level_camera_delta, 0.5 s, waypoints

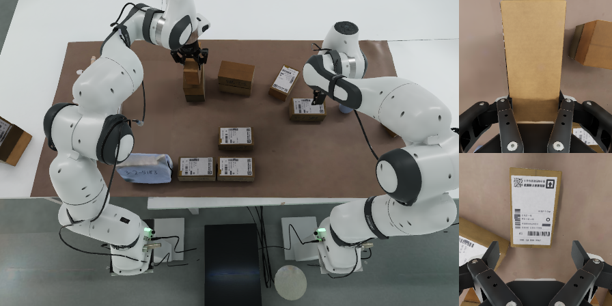R 318 988 642, -4 100 -1, 4 0 -100, 88. L -158 941 746, 0 100 0, 100 0 -5, 55. Camera 1135, -1 93 37, 100 1 0

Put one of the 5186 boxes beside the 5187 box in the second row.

R451458468494455517500 L518470453506552493460
